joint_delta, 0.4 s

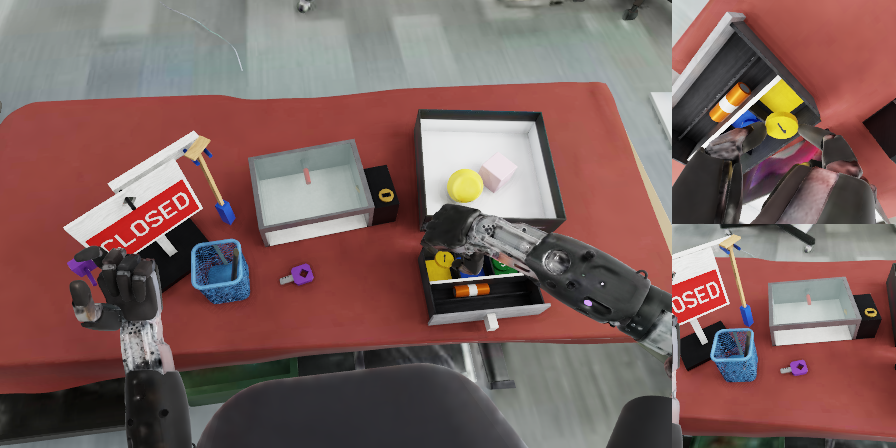R joints -46 -60 52 -97 42 -5 46, 363 -232 72, 13 -12 -98, 72 69 1, 29, tips 19 9 142, 21 65 145, 4 36 88, -12 31 84, -31 31 83. L joints -12 -5 11 -97 86 12 -44, 335 271 278, -3 24 97, 100 -8 5, 24, tips 14 20 140, 13 68 145, 15 37 84, 30 31 80, 47 27 75. Camera 98 -6 766, 46 -7 -89, -16 -99 -1

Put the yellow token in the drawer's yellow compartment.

R519495492502507505479490t500500500i500500500 L500500500500500500500505t500500500
